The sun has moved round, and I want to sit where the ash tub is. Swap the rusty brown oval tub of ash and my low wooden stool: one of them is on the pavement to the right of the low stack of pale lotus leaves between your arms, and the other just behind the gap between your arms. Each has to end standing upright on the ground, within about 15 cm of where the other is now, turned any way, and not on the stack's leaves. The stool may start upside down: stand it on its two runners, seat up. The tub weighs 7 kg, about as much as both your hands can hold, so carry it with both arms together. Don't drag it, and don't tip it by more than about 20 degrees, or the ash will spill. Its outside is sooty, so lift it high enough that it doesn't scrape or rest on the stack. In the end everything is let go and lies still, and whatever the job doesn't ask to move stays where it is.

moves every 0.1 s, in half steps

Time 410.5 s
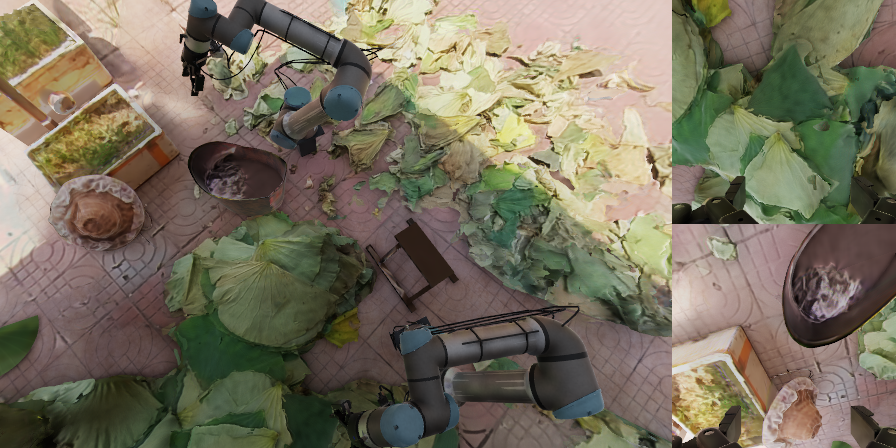C571 R370771472456587479544501410087 L502772196458588478545499411087

R504504493501500498477
R506508487499498496477
R516520467499496489477
R525532451498492485490
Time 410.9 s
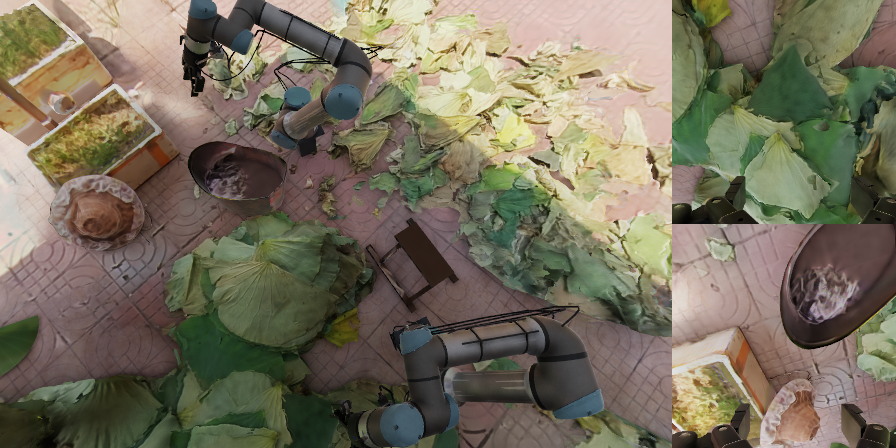C571 R371771470457588479544500410070 L502772196458588478545499411087

R543548425499488475489
R558562405501484469500
R582576387505482462500
R598584373509478457500
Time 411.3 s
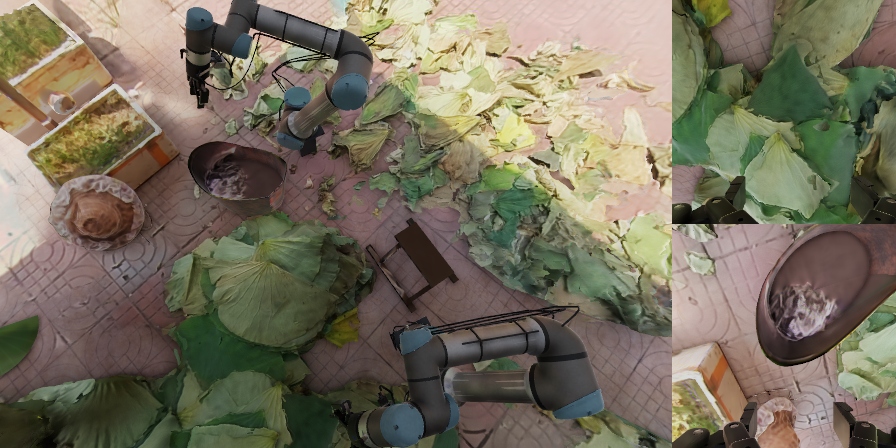C571 R377778460469592477549495413064 L502772196458588478545499411087

R618590370516476455500
R632592372520476454500
R641590377524474455500
R649590380527472458500
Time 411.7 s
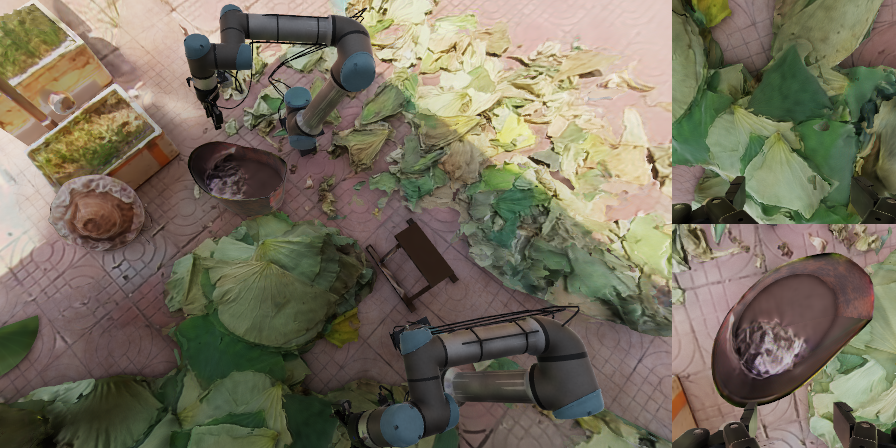C571 R392789444490598481557490418064 L502772196458588478545499411087

R653586381529470459500
R653584381531470459500
R653582379530470461500
R653578379530470461500
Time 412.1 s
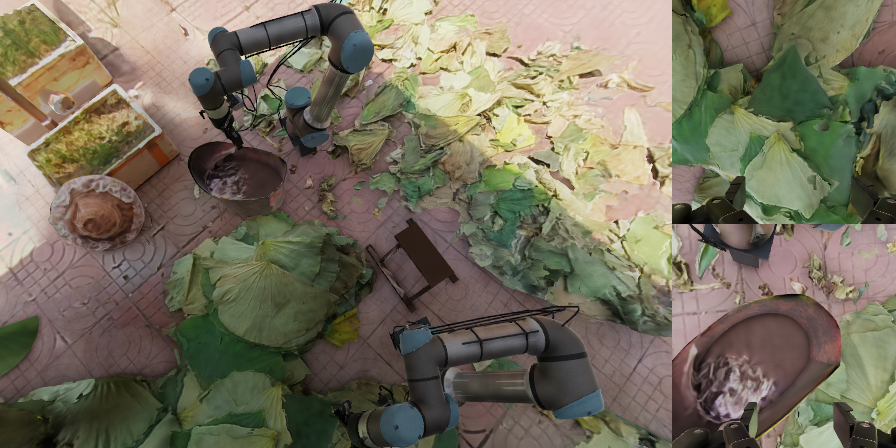C571 R410799429509599493565489425064 L502772196458588478545499411087

R654578377530472463500
R654576377530474463500
R654578375527476464500
R654578375527478464500
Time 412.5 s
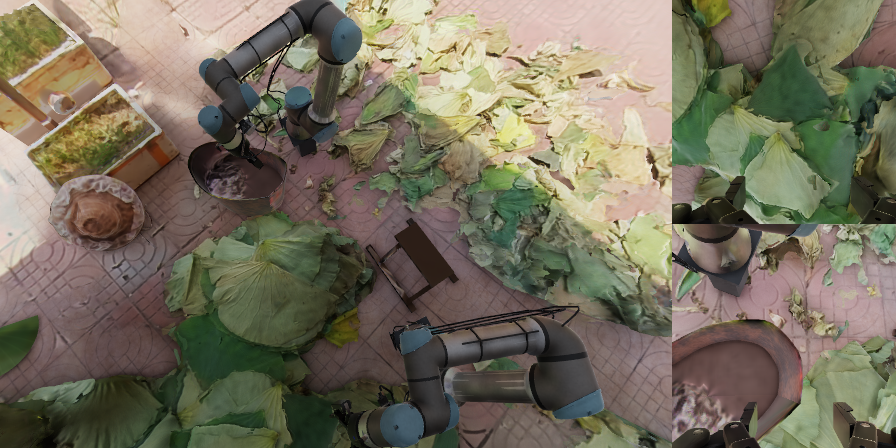C571 R428808414524597507571487431064 L502772196458588478545499411087

R656580375525482464500
R658580378525484464500
R659582380525488464500
R662584385527490464500
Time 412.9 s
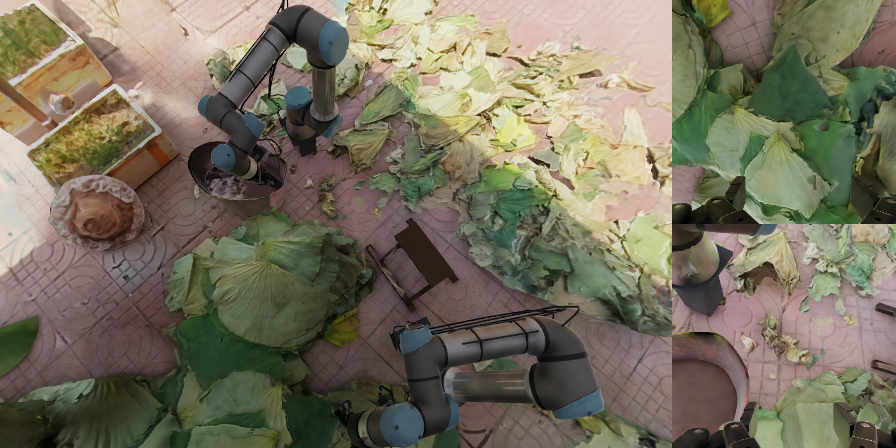C571 R447818399538591519574483434064 L502772196458588478545499411087

R662588390526492468500
R666590393528494471500
R668592398526496474500
R670592400528498477500
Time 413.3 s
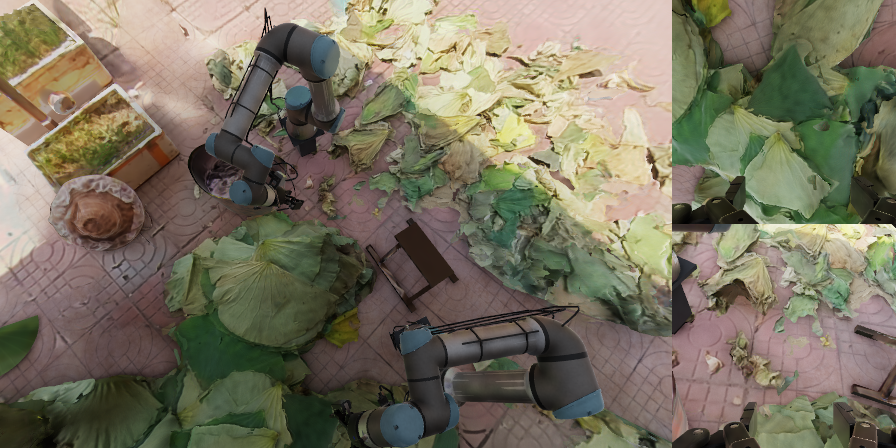C571 R466828386548583530573481434064 L502772196458588478545499411087

R672594405527500481500
R672596407528502483500
R673598410526504489500
R672598412526506491500
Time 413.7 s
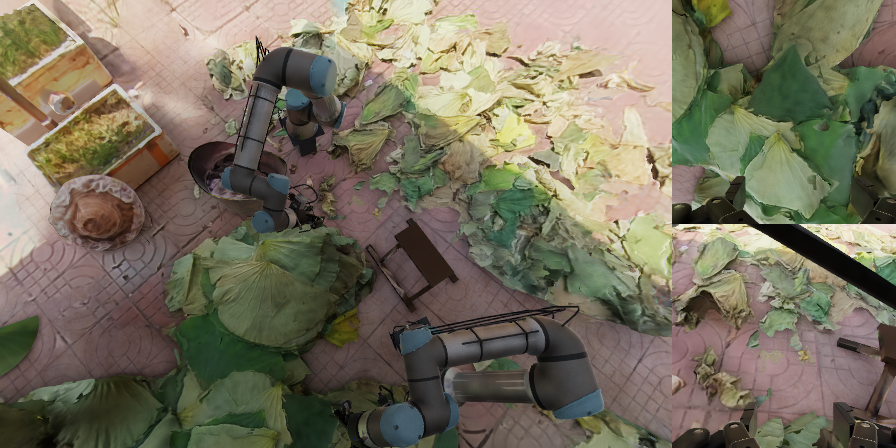C571 R487840375554575538571483432064 L502772196458588478545499411087

R674600412523510494500
R674600412521512498500
R674598408518514501500
R672598405515516505500
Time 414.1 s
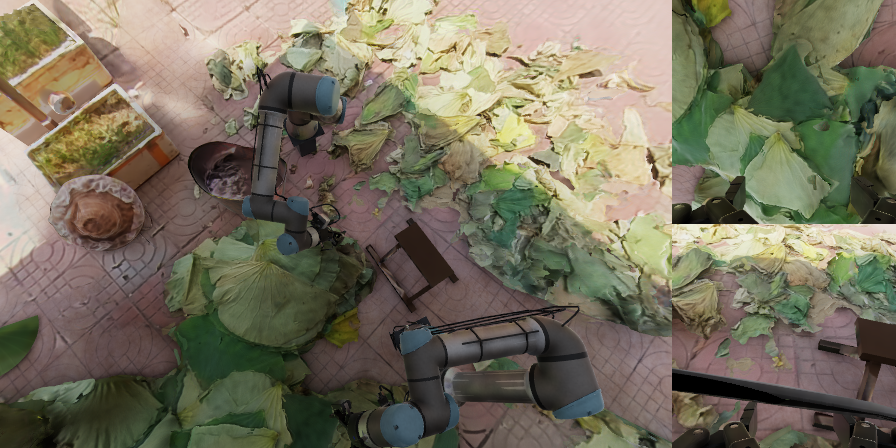C571 R507851364557571542568489427064 L502772196458588478545499411087

R673596403513518506500
R673594403513520506500
R675594410511522505500
R679596418511522505500
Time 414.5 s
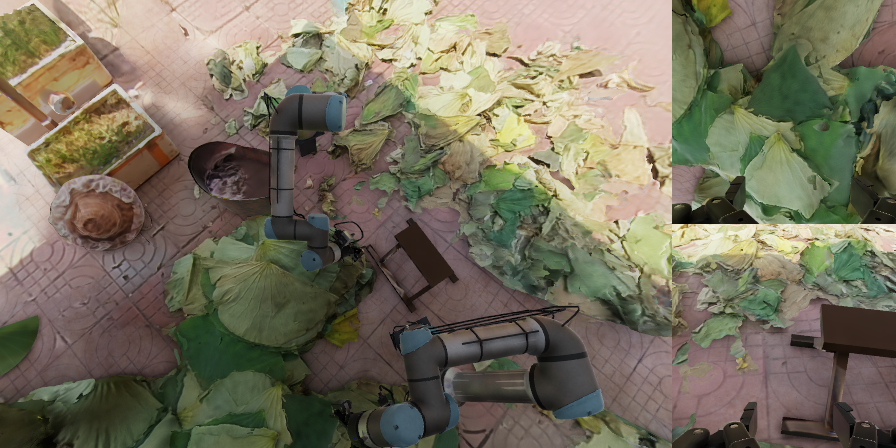C571 R528863352558570541562494422064 L502772196458588478545499411087

R674594435511520505500
R667594450509518505500
R643588476508512502500
R620582496506508502500
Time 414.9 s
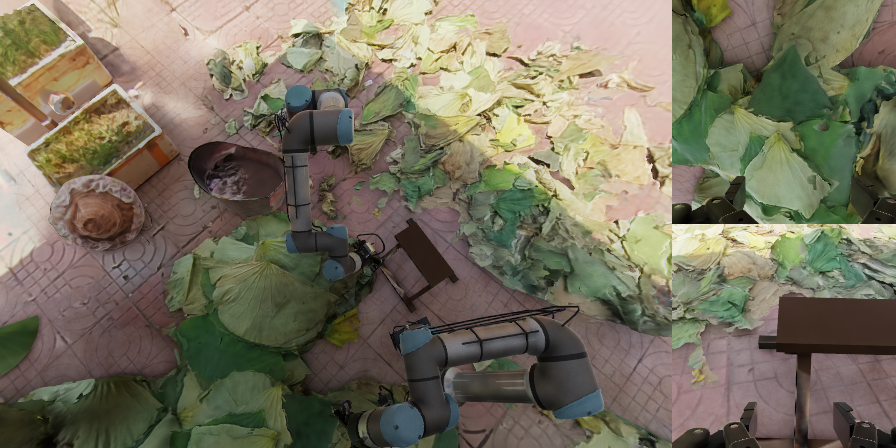C571 R547874346560570539556499417064 L502772196458588478545499411087

R587566509504506501500
R562552514
R538536513
R522524511
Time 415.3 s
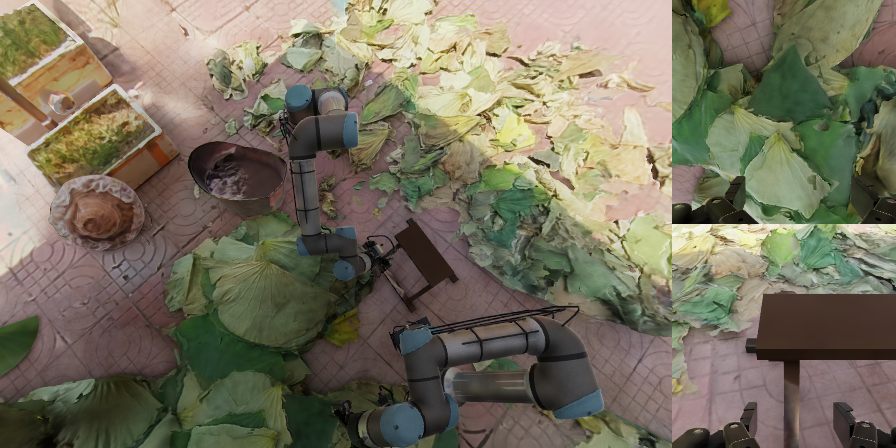C571 R556880347560570539554500416064 L502772196458588478545499411087

R512514508
R507510504
R503506503
R501506502
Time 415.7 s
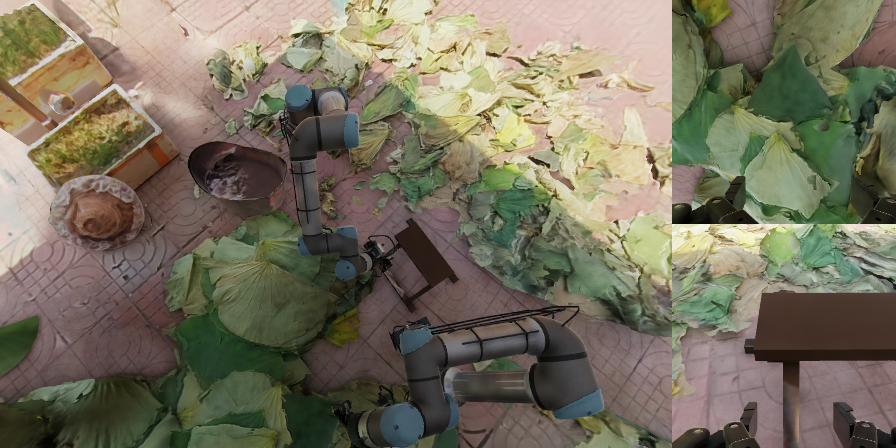C571 R557881347561570539554500416064 L502772196458588478545499411087

R501504502
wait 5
R504504501
R507508504
R521522513
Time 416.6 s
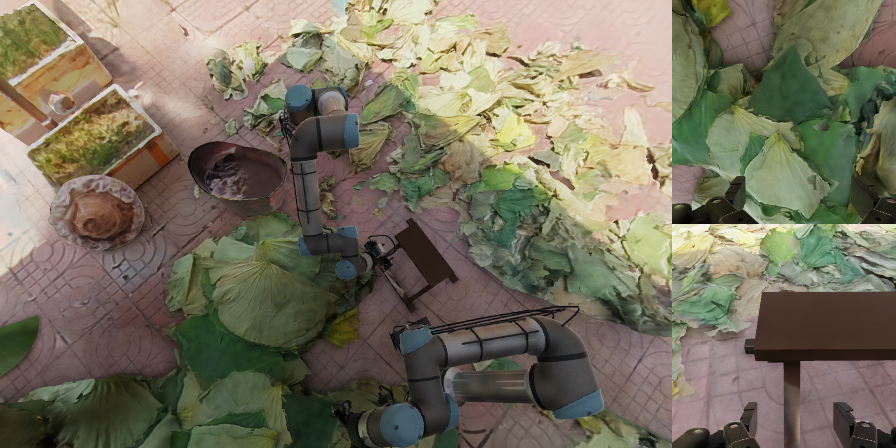C571 R557882348561569539554500416064 L502772196458588478545499411087

R532536518
R550556529
R562572537500498500500
R567578541
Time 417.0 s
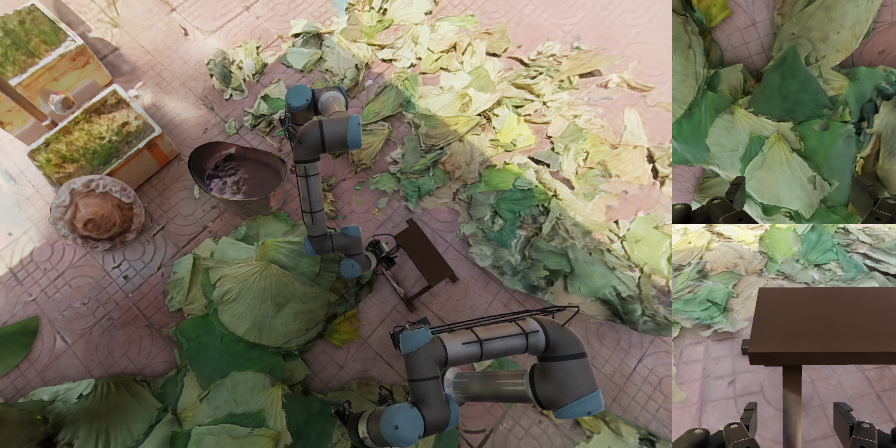C571 R563888351560569539554500416064 L502772196458588478545499411087

R568580543
R559568539
R551558532
R538544526
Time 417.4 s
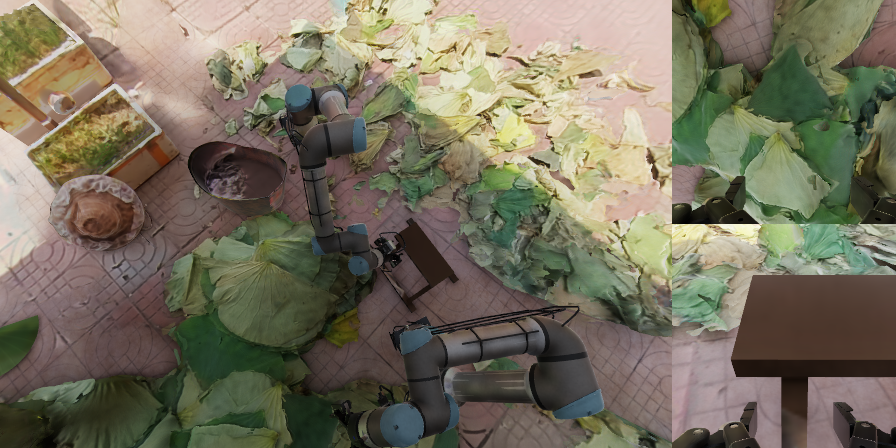C571 R570896355560569540555500416064 L502772196458588478545499411087

R528532519
R519522512
R510512507
R505506504
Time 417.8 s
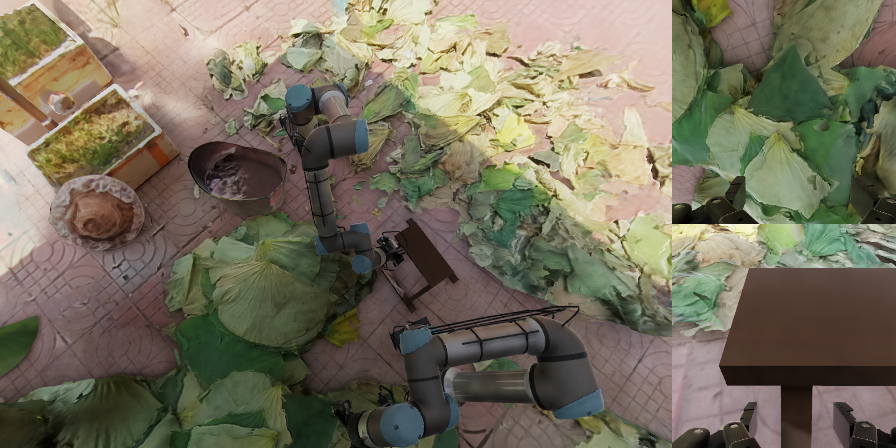C571 R573899357560569540555500416064 L502772196458588478545499411087

R504504501
hold
R500502500500500500460
R500500500500500500460
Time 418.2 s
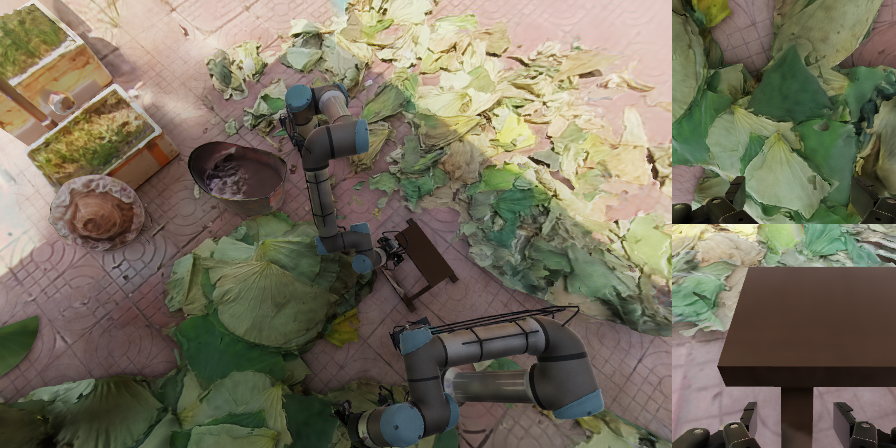C571 R573900357560569540555500416064 L502772196458588478545499411087

R500500500500500500460
hold
R500498500500500500460
R500498500500500500463
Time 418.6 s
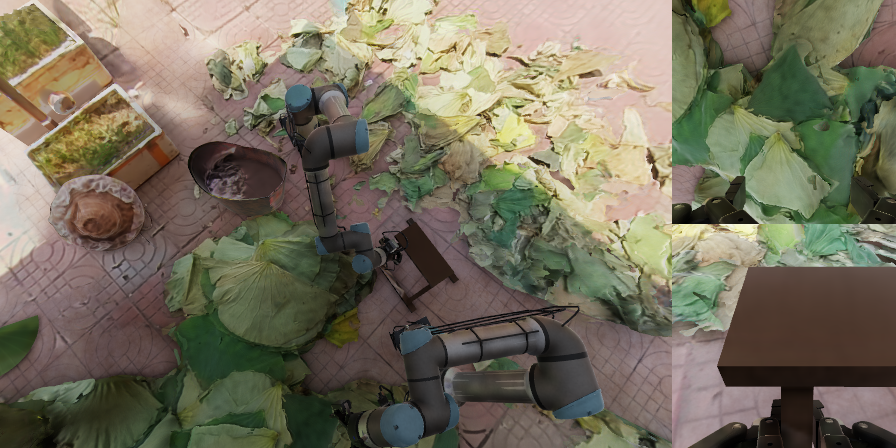C571 R573900357560569540555500416025 L502772196458588478545499411087

R500498500500500500476
R500498500500500500476
R500498500500500500480
R500498500500500500479
R500498500500500500479
R500500500
R500500500
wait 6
R500494500
R502488501499500498490
R504472501500500492490
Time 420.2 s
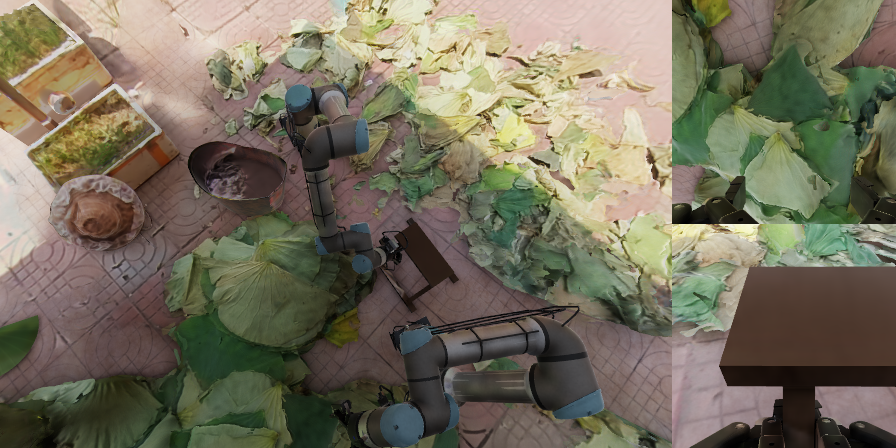C571 R573900358560569540555500416021 L502772196458588478545499411087

R506456502502500488490
R510434503503500482490
R510418503502500478490
R511412503502500478490
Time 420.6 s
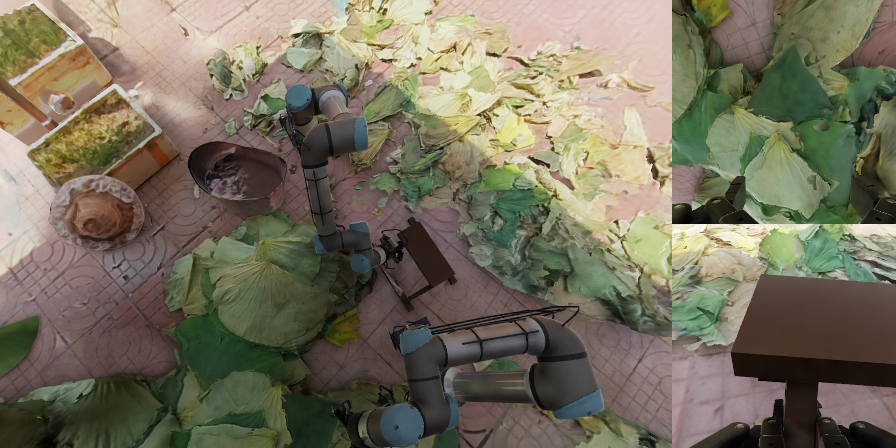C571 R574893359564565541555498417022 L502772196458588478545499411087

R511412503502500478490
R510428503501500482490
R506442500503500484490
R504462499501502490490
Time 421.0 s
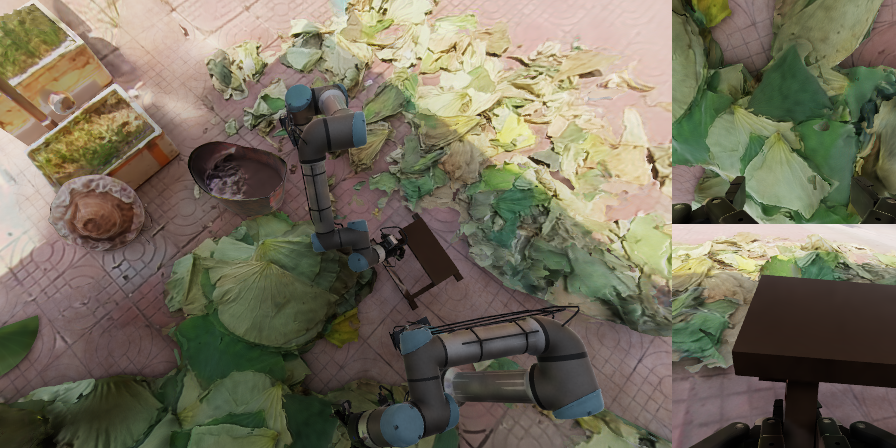C571 R576885359569559542555495417022 L502772196458588478545499411087

R502476499500502494490
R501486496
R499492498
R499494496
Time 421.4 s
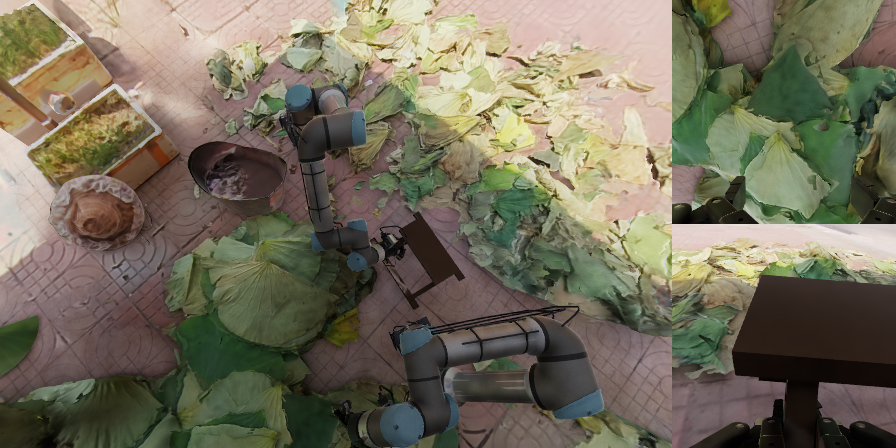C571 R576883360570558542554494416022 L502772196458588478545499411087

R499494496
R499496496
R499496496
hold
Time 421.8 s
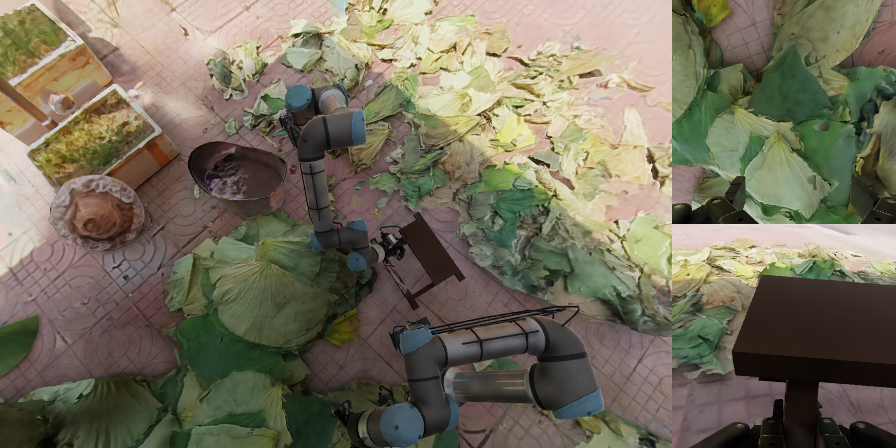C571 R576882359571558541554493416022 L502772196458588478545499411087

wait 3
R500494500
R500486500
R501468502
R501450502
R503434518499512502490
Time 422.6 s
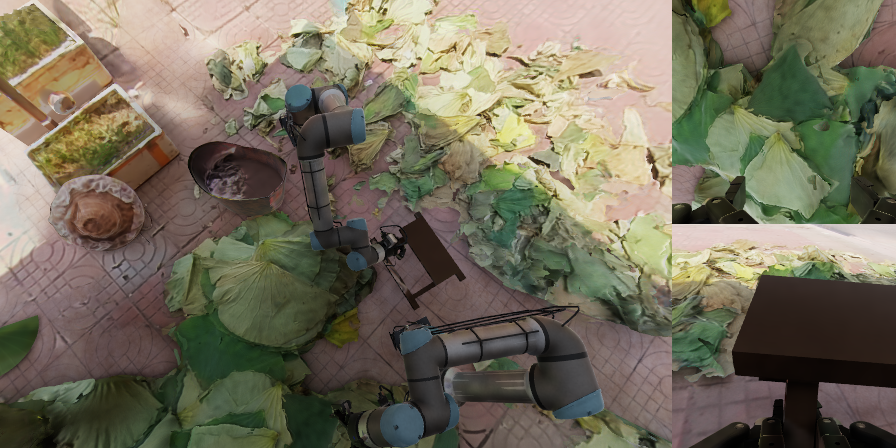C571 R576879359571558541554493416022 L502772196458588478545499411087

R507422533499524504490
R509416559498542508490
R513414577497556510490
R516416594497568511490
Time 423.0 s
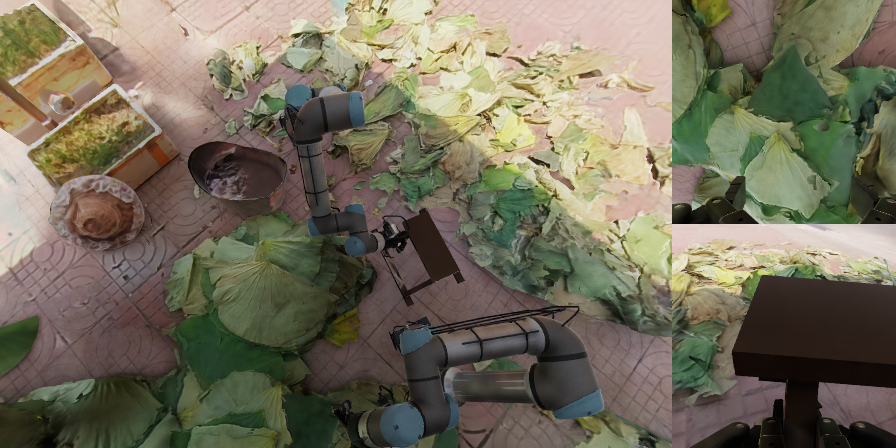C571 R576869364574560529541494409022 L502772196458588478545499411087

R518416608498576514490
R518420614498580514490
R515424619500584515490
R511430618500586513490
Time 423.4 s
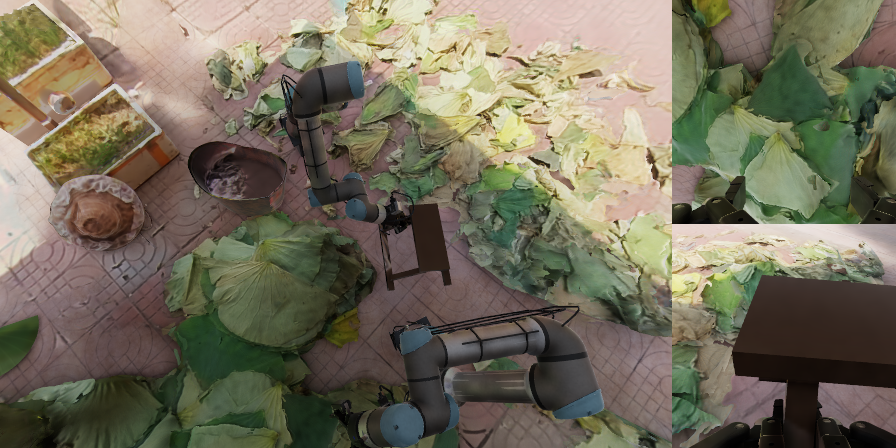C571 R579859377575566504510495401022 L502772196458588478545499411087

R507436617500590513490
R500444613501592511490
R495452609502594509490
R487460605503596505490
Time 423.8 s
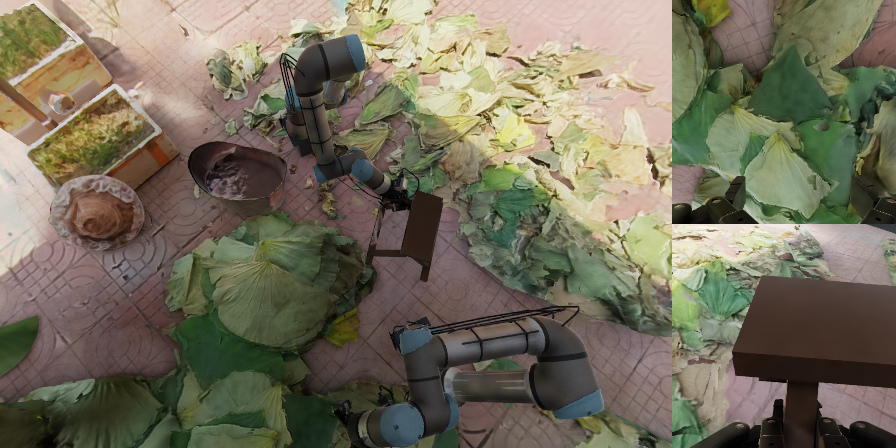C571 R579853390567570477473495404022 L502772196458588478545499411087

R482468603503596503490
R475476599502598501490
R469482597500598500490
R464490594498598499490
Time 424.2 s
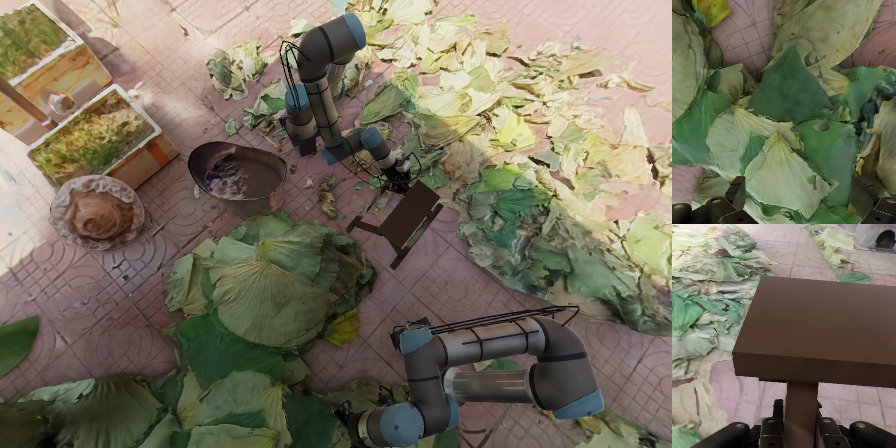C571 R577850402552572454437495422022 L502772196458588478545499411087

R460494590498598499490
R455502587496598499490
R451506586494598498490
R446514584494598498490
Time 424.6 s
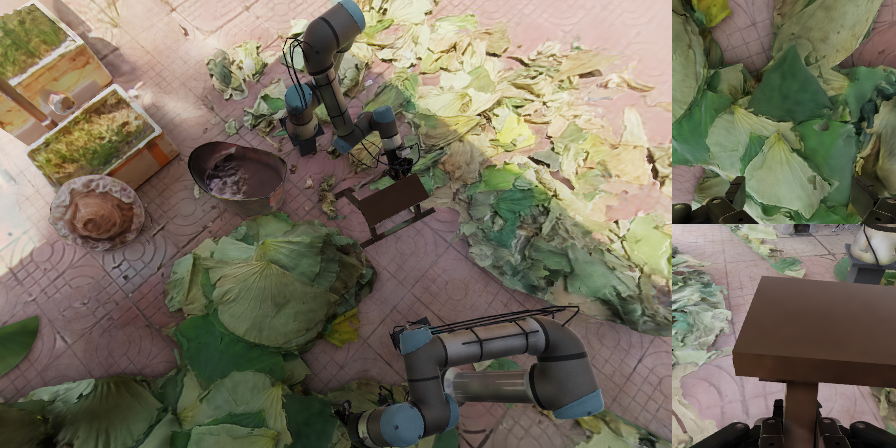C571 R572850413529572437411495454022 L502772196458588478545499411087

R441520580492598498490
R432530574490596499490
R426536568487596500490
R409552552485590502490
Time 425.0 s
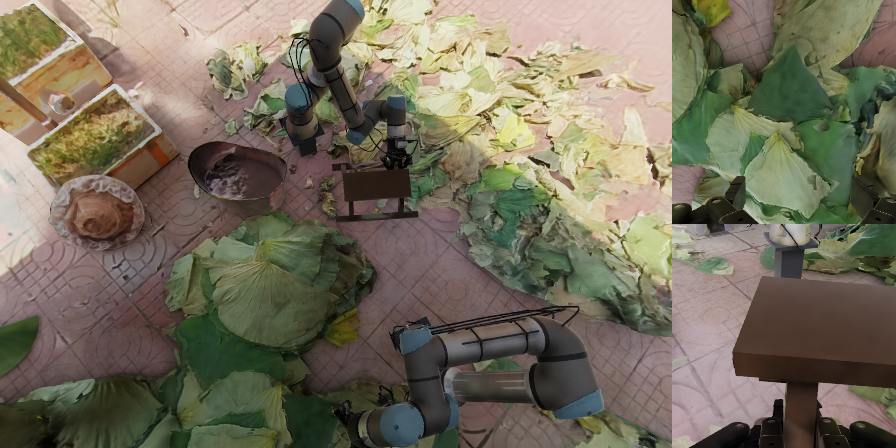C571 R564854422502570429400495493022 L502772196458588478545499411087

R394566539482586503490
R380586510479568506490
R370604486477554508490
R371622472476538510490
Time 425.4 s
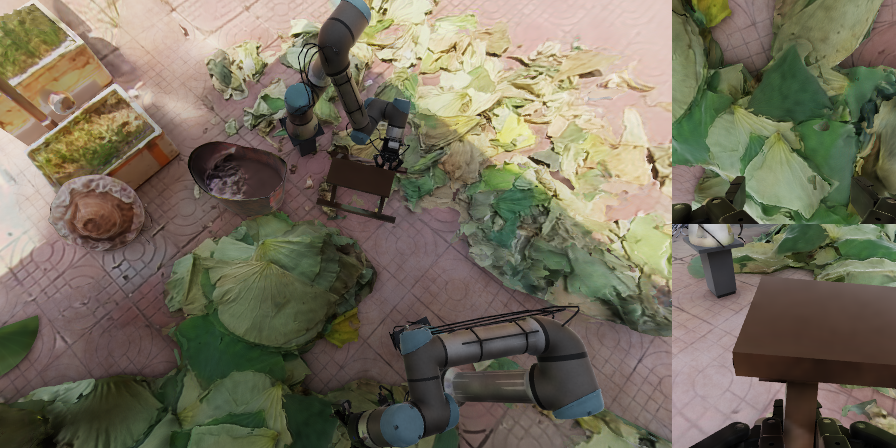C571 R552863424478565427403495524022 L502772196458588478545499411087

R374632460479528508490
R397636467483518507490
R422636475488512507490
R448624486492508506490
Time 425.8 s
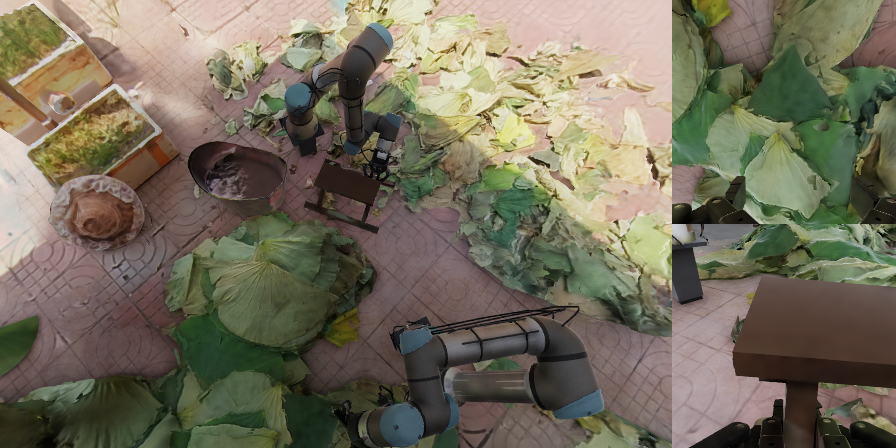C571 R540879420470559425406495533022 L502772196458588478545499411087

R467612492494504505490
R480586496
R488564498
R492542500
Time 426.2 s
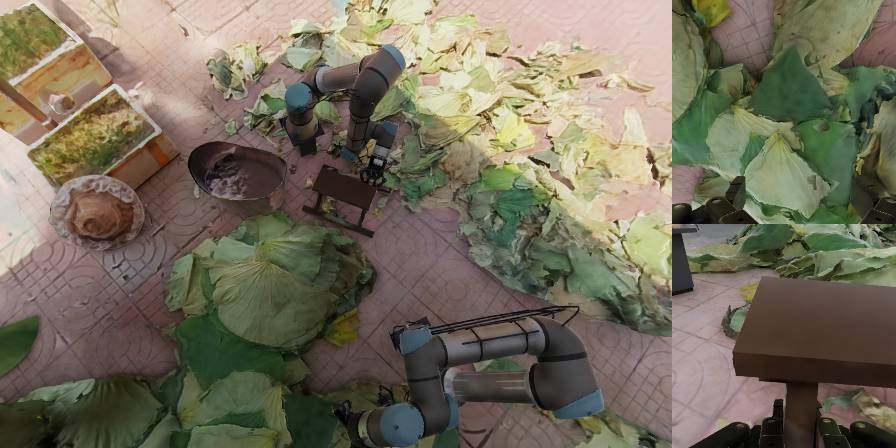C571 R537891419469557424406494534022 L502772196458588478545499411087

R494524500
R494514500
R494506500
R494504500
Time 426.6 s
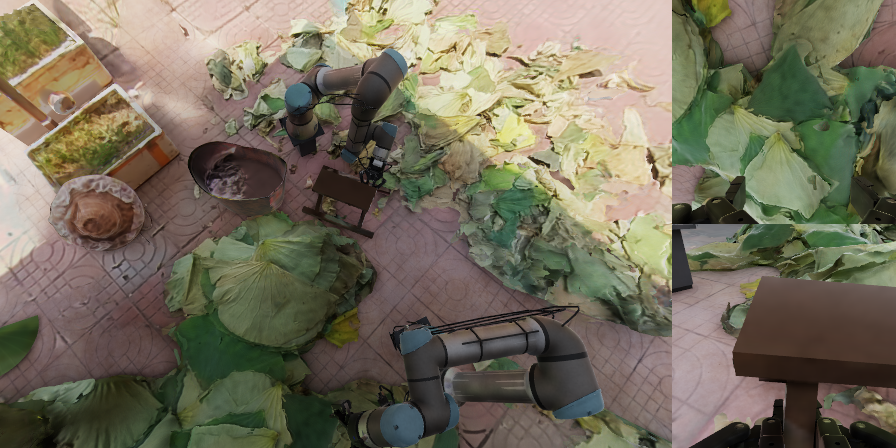C571 R537893419469557424406494534022 L502772196458588478545499411087

R494502500
R496502501
R496500501
hold
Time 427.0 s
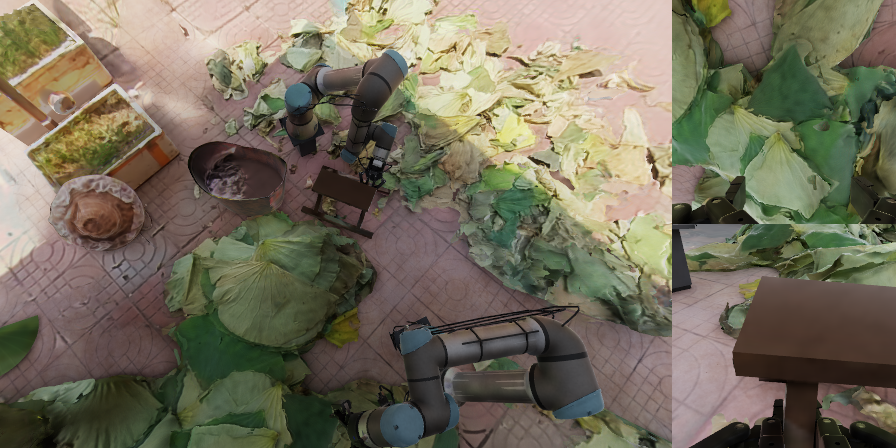C571 R536893419468556424406494535022 L502772196458588478545499411087

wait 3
R499502502
R502504501502500499490
R502506501
R502508501
R502508501
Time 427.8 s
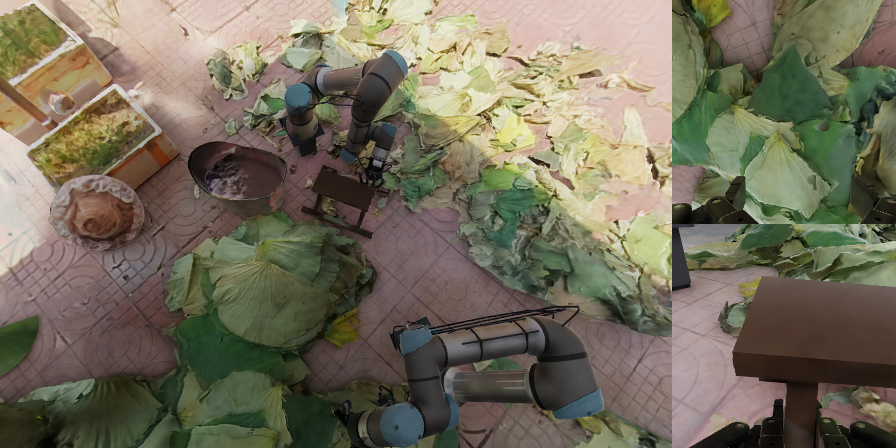C571 R536893419468557424406494535022 L502772196458588478545499411087

R500508500502502499490
R500510500
R500510500
R502510499
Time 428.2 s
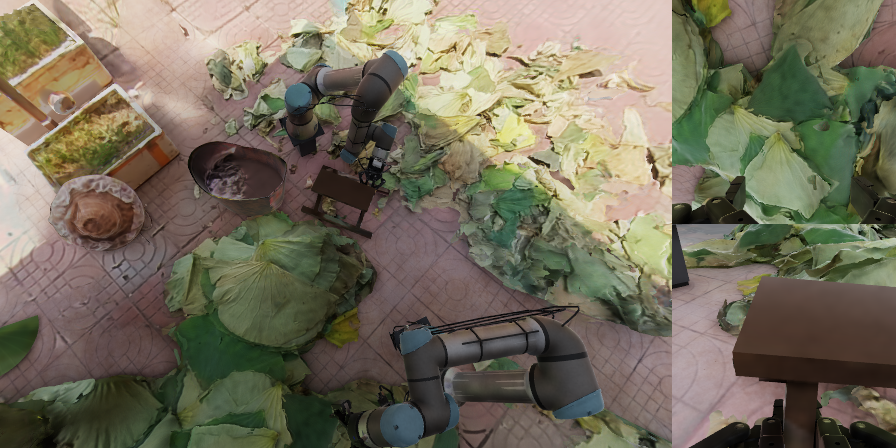C571 R536894419468558425407494535022 L502772196458588478545499411087

R502510499503500497490
R502510499
R502510499
R500508500
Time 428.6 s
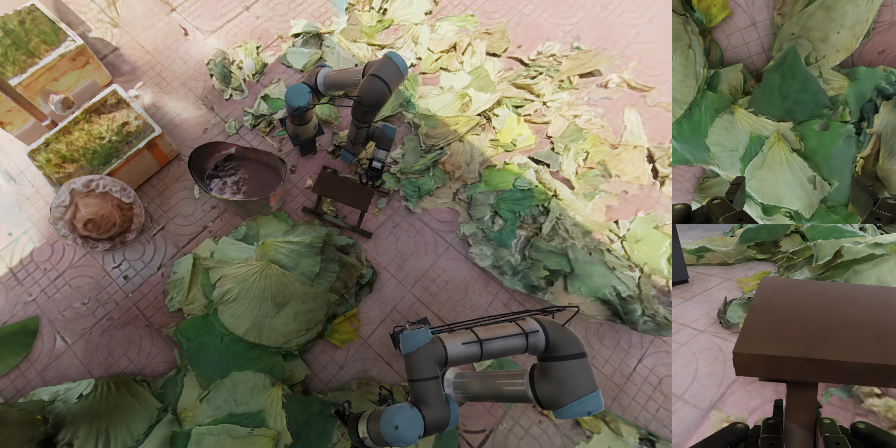C571 R536895419468559425407494535022 L502772196458588478545499411087

R500510500
R500510500502500499490
R500510500
R502510501
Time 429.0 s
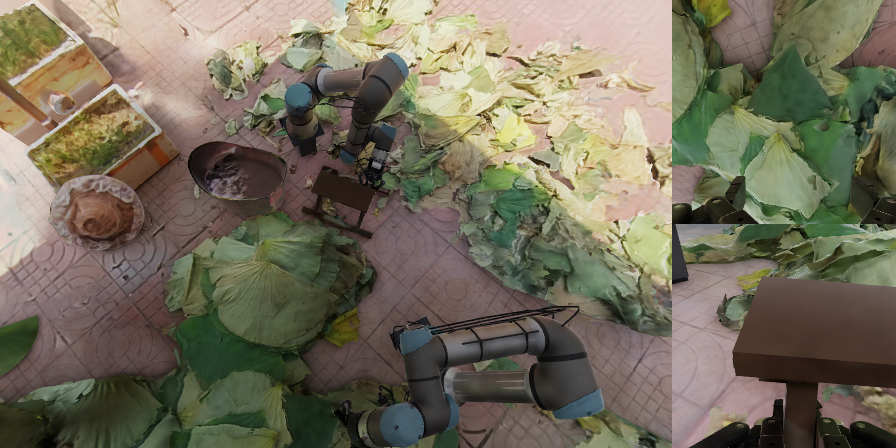C571 R536896419469559426407494535022 L502772196458588478545499411087

R502508501
R502508499
R502508499
R502506499
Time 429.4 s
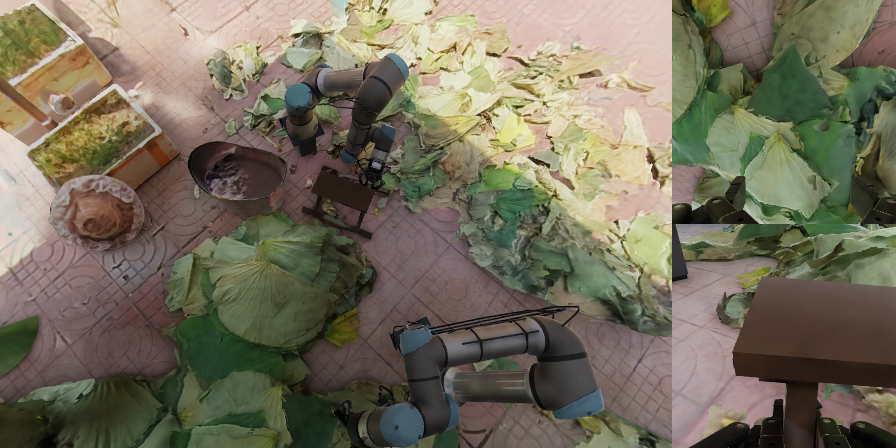C571 R536897419469560426406494535022 L502772196458588478545499411087

R502508499
R502508499
R502506499
R502506499
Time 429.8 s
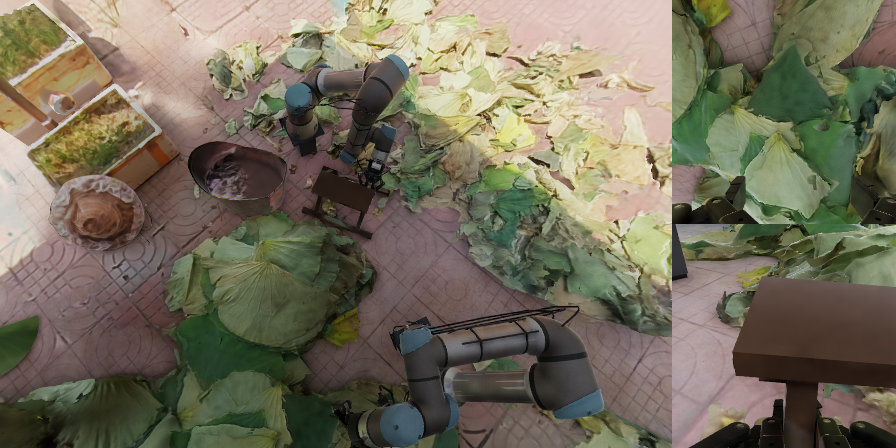C571 R536898419469560426407494535022 L502772196458588478545499411087

R502508499
R501506498
R501508498
R501508498
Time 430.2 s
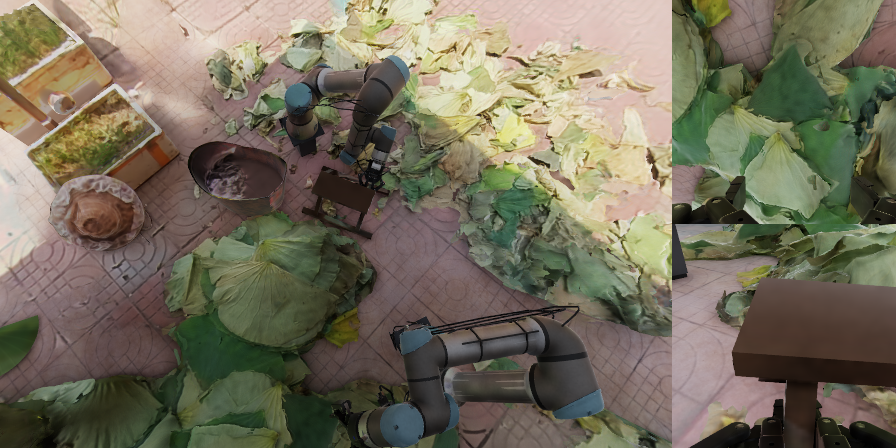C571 R536899419469560426407494535021 L502772196458588478545499411087

R502506499
R500500500
hold
hold
hold
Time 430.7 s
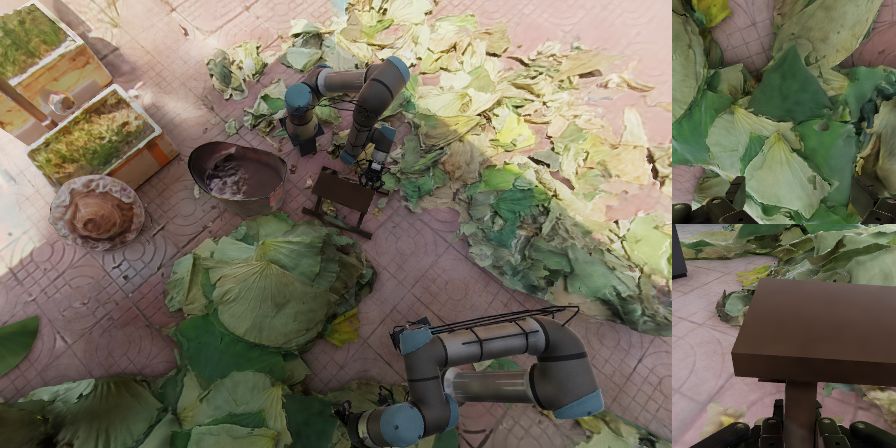C571 R536899419469559426407494535021 L502772196458588478545499411087

R500500500500500500540
R502500501500500500540
R502500501500500500540
R502500501500500500540
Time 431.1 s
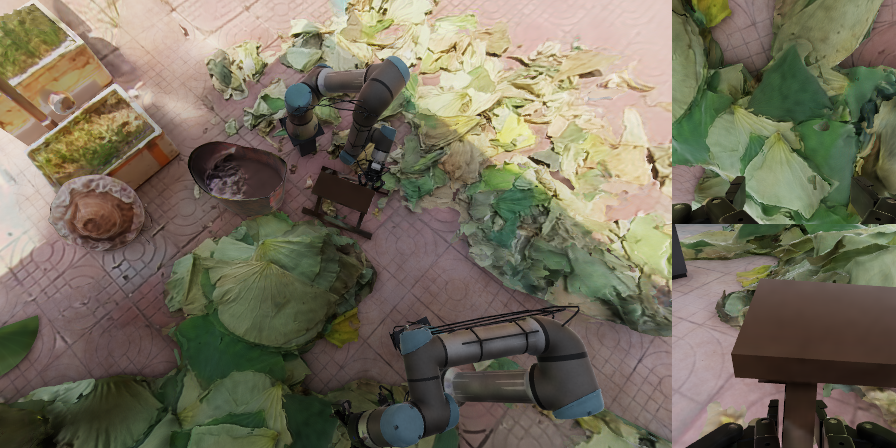C571 R536899419469560426407494535037 L502772196458588478545499411087

R507496506500500500540 L498498501
R511492512500500500540 L493498502
R522478530500500500529 L483498507504498501500
R531464545501500498527 L476496512504496501500
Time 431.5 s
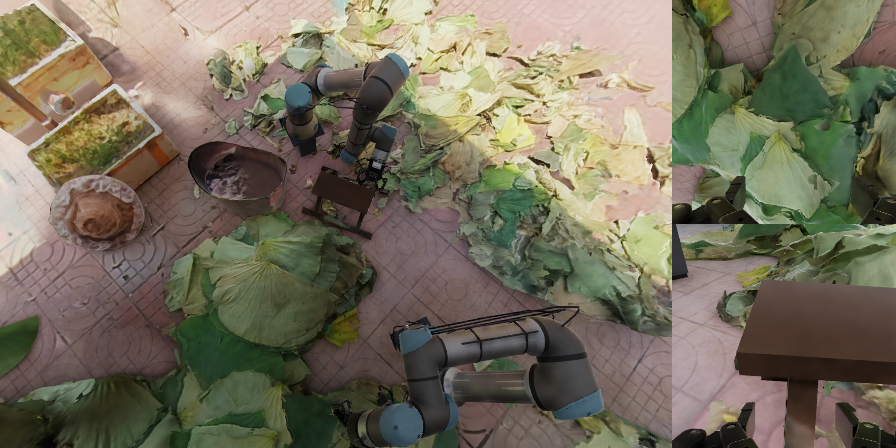C571 R537898420469560426407494535074 L501772196458588478545499411087

R536436563507498504520 L454498528508494500500
R536412575512496510507 L435500543513492500500
R513388554530492524500 L409516575518490495500
R488370528547488537500 L388530602524488490500
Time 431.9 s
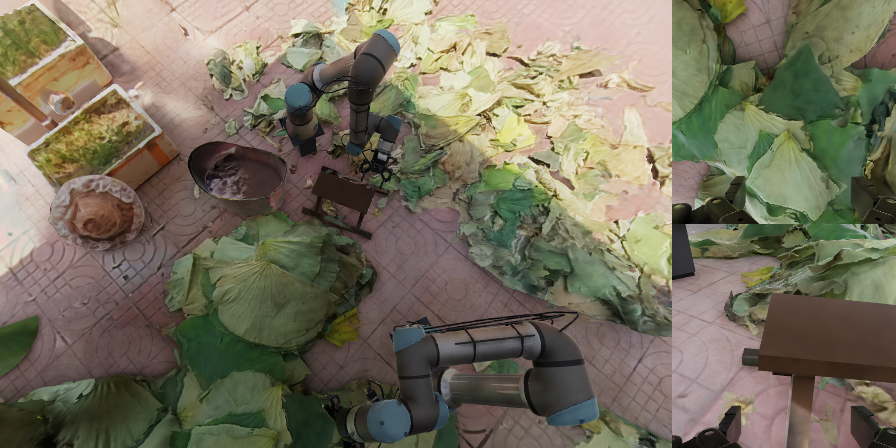C571 R541888427467562429406489533088 L494773201459589481548503412087

R454362501562482544500 L383546628525488485500
R429360481574478547500 L382556644527488481500
R407360474579472542500 L391564655523488480500
R393364474583468537500 L399568662521488477500
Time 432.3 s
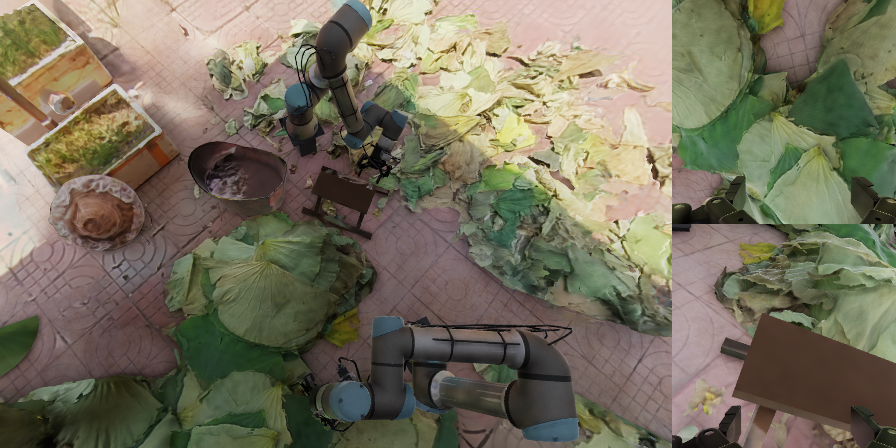C571 R534871426459573445409463518088 L480779217467594489553509416087

R379368480583466529500 L410568667518488476500
R370372488583464523500 L419570672516486475500
R360378494583462516500 L426568676513484477500
R352384498581462509500 L432566680513482477500
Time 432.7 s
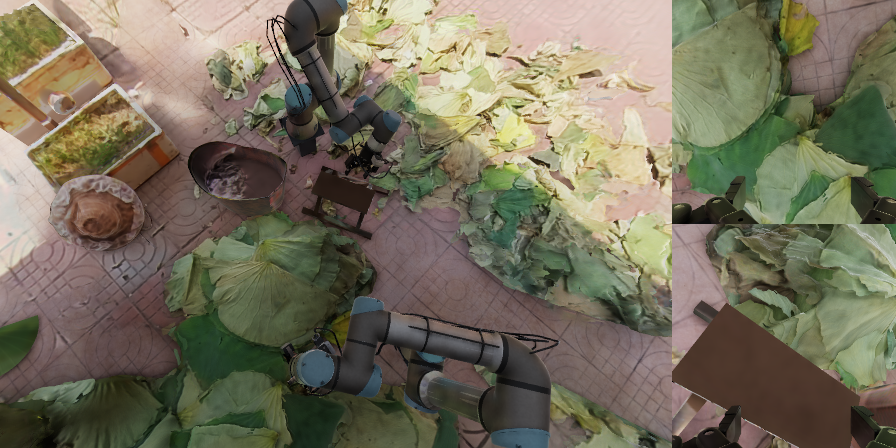C571 R519856424457584467413451490088 L470787238477597494558509419087

R343394501579460503500 L436564686511480478500
R336400503578460498500 L441562689511478478500
R329410505574460491500 L444562694510476480500
R323418506571460486500 L449560700508474479500
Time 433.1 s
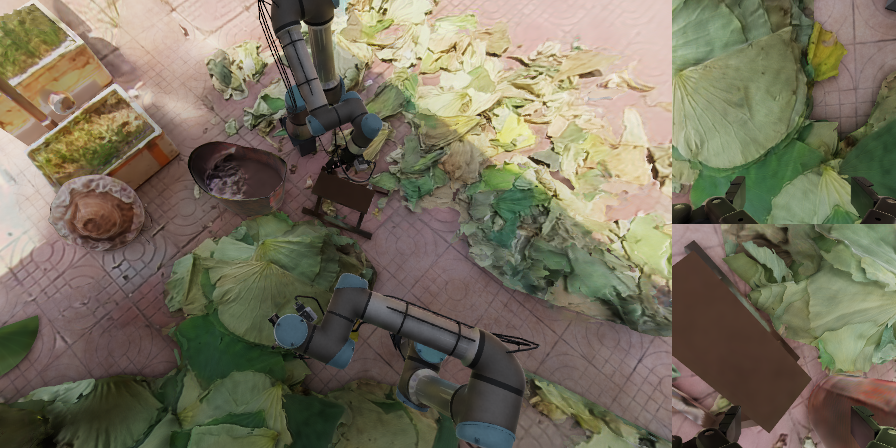C571 R499843424460591489418459461088 L462795260486599497566507425087

R319428506565460478500 L452558703508470481500
R313436505560460472500 L456558704508468481500
R308446505553462468500 L460556703507466483500
R304454506546464464500 L463556702507466483500
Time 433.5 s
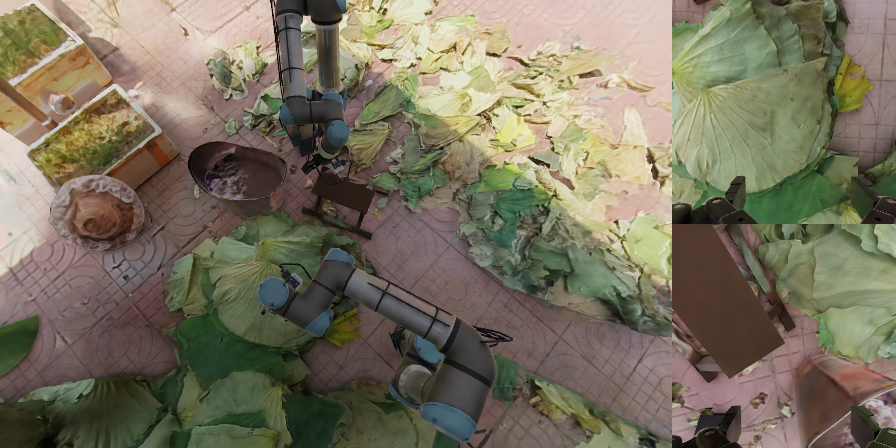C571 R476835424469595508423480439088 L456802284494600499576504435087

R299462509539464461500 L466554699505464485500
R298468513533466460500 L468554697504464487500
R296470518527464458500 L472554698503462489500
R295472522521462456500 L473554701503462489500
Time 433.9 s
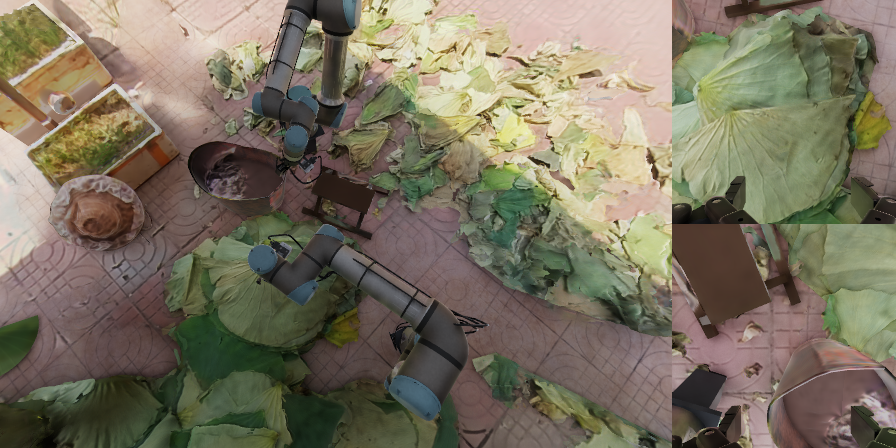C571 R452831425483597519431502427088 L452808308500600501585500447087

R296472527513458456500 L475554703502460492500
R295474529507456454500 L476554706502460492500
R297476531501454454500 L479554704501460496500
R296478533494452457500 L479554704501458496500
